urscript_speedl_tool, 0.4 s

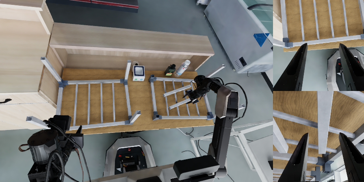R 523 817 339, -17 98 -7, 41 1 -91, 43. L -144 528 77, 0 71 71, 100 -1 0, 44. Camera 947, 16 89 42, 98 -18 0

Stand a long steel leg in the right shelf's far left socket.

speedl(in_tool([0.000, 0.001, 0.076, -0.03, 0.02, -0.02]), a=5) # right
rq_move(149) # right
speedl(in_tool([0.000, 0.000, 0.000, 0.00, 0.00, 0.00]), a=5) # left
rq_move(150) # left
